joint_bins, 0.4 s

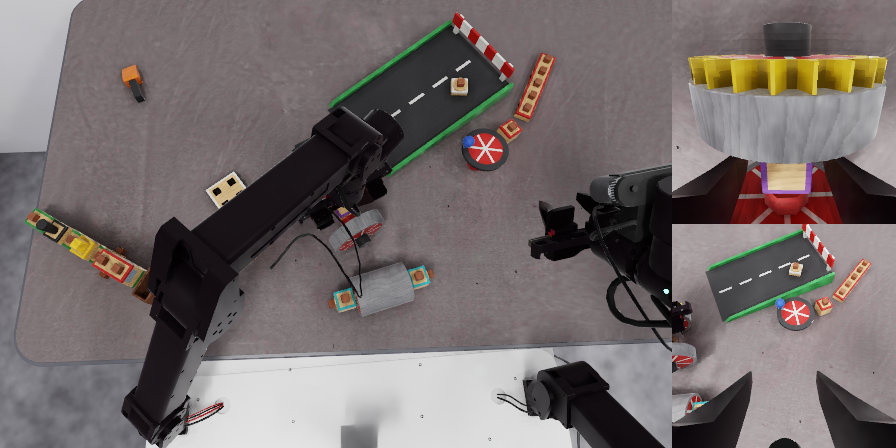R joints 10 51 66 -60 0 0, 244 -260 260, 68 12 -73, 17 -99 -1, 49. L joints -43 130 113 -74 -2 -71, 322 6 51, -1 2 -100, 47 -88 -3, 56. Camera 76 32 765, 30 -1 -95, -5 -100 0

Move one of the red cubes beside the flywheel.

128 128 128 128 128 128 136 128 128 140 117 127 128 157
